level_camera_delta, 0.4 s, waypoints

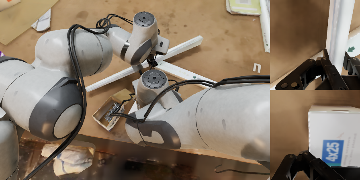R 41 799 258, -3 100 1, -42 -1 -91, 75. L 71 791 537, 12 98 17, -46 -10 88, 28. Camera 851, 0 90 43, 100 0 0

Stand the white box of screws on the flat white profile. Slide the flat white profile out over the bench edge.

R545457491500517499460 L478431498498499503473
